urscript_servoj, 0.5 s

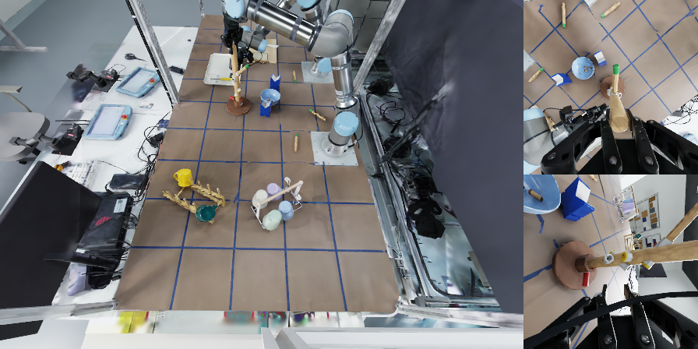R joints 86 -62 110 -159 -29 213, 625 -45 166, 23 86 -46, 30 39 87, 38. L joints -110 -116 -50 -103 91 202, 593 31 382, 0 1 -100, 64 77 1, 35. Camera 447 1137 1015, -2 -49 -87, -100 -1 3
servoj([1.5052, -1.0742, 1.9190, -2.7751, -0.5093, 3.7179]) # right
rq_move(145) # right
servoj([-1.9116, -2.0275, -0.8802, -1.8001, 1.5956, 3.5189]) # left
rq_move(153) # left

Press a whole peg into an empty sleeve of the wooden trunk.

servoj([1.5298, -1.1585, 1.9657, -2.7435, -0.5255, 3.7555]) # right
rq_move(144) # right
servoj([-1.9105, -2.0196, -0.8921, -1.7964, 1.5954, 3.5201]) # left
rq_move(255) # left
